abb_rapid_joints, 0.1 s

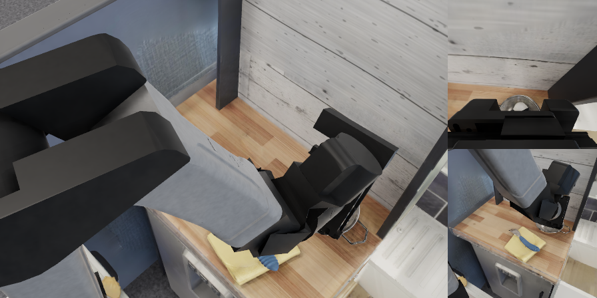R joints -18 95 34 21 -18 -14, 363 -75 23, 79 6 -61, 7 -100 0, 27. Camera 40 -184 598, 41 41 -82, 71 -71 0
MoveAbsJ [-18.1,94.9,33.6,21.2,-17.5,-14.1], vmax, fine, tool0;
g_MoveTo 26.8;

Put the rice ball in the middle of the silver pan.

MoveAbsJ [-17.9,95.0,33.6,20.5,-17.6,-13.9], vmax, fine, tool0;
g_MoveTo 21.1;
